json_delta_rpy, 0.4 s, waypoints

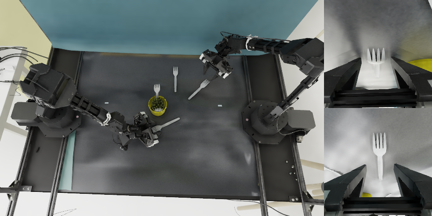R 210 -218 68, -23 22 -95, -69 -72 0, 41. L -43 27 12, 27 -52 -81, 89 45 0, 44. Camera -307 -13 951, 36 1 -93, 3 -100 0

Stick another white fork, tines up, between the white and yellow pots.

{"right": {"rotation": {"roll": 0.0, "pitch": 0.1, "yaw": 0.0}, "grip": 0.64}, "left": {"position": {"x": 1.1, "y": -0.3, "z": -0.2}, "rotation": {"roll": 0.0, "pitch": -0.1, "yaw": 0.0}, "grip": 0.00}}
